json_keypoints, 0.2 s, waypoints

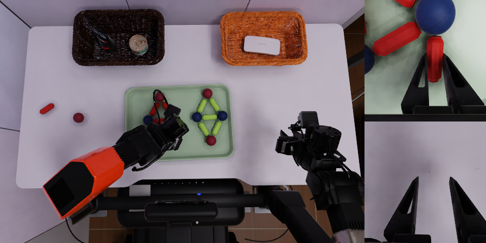R 218 -333 122, 57 -1 -82, -2 -100 0, 35. L 239 41 23, 30 -16 -94, -46 -89 0, 17. Camera 145 -2 874, 15 -1 -99, -2 -100 0
{"right": {"points": [149.2, -331.7, 220.4, 218.5, -305.2, 122.2, 217.6, -360.2, 122.1]}, "left": {"points": [202.1, 60.5, 135.8, 230.0, 24.8, 23.1, 247.3, 57.8, 23.1]}}

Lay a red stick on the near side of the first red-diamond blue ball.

{"right": {"points": [149.2, -331.8, 220.7, 218.5, -304.5, 122.5, 217.6, -361.0, 122.4]}, "left": {"points": [204.2, 61.2, 136.0, 235.7, 33.4, 23.2, 245.0, 51.1, 23.2]}}
